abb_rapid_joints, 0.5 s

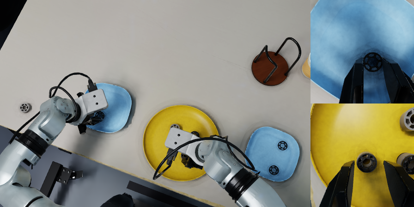R joints -80 -40 79 -1 38 53 42, 272 -16 37, -1 33 -94, 100 3 0, 35. L joints -23 64 -20 3 -23 40 -49, 275 242 17, 34 -37 -87, -72 -70 2, 23. Camera 89 -7 1017, 27 12 -96, 41 -91 0
T_ROB_R: MoveAbsJ [-80.4,-40.3,79.1,-1.3,38.1,53.0,42.3], vmax, fine, tool0;
T_ROB_R: g_MoveTo 35.1;
T_ROB_L: MoveAbsJ [-23.1,64.1,-19.7,2.5,-22.6,39.7,-48.6], vmax, fine, tool0;
T_ROB_L: g_MoveTo 22.8;

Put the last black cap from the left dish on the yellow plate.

T_ROB_R: MoveAbsJ [-76.0,-49.7,66.9,-7.5,48.6,65.4,30.0], vmax, fine, tool0;
T_ROB_R: g_MoveTo 35.7;
T_ROB_L: MoveAbsJ [-26.1,68.5,-17.2,-8.9,-26.9,51.3,-49.1], vmax, fine, tool0;
T_ROB_L: g_MoveTo 15.6;
